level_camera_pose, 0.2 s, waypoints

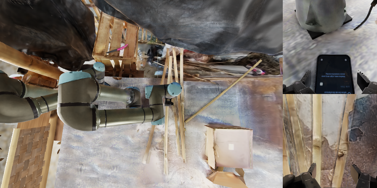R 160 885 119, 0 100 0, -100 0 8, 69. L -413 975 169, -31 83 -46, -81 2 58, 87. Camera 984, -3 99 16, 100 3 0
R540721280500600500400500508069 L397744292469583454419502558087

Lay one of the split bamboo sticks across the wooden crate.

R543726270500600500400500508056 L397735295469583454419502558088
